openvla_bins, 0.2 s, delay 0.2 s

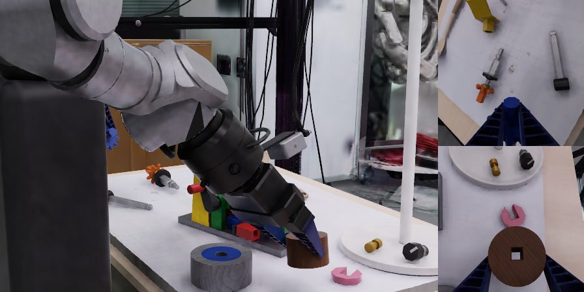R 119 141 884, 63 63 45, 57 1 -82, 58. L -227 -30 1331, 62 76 20, -49 57 -66, 18. Camera 385, 0 -98 -21

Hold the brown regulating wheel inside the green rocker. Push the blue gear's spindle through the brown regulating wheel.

128 127 129 125 123 126 41 131 123 126 123 126 127 0
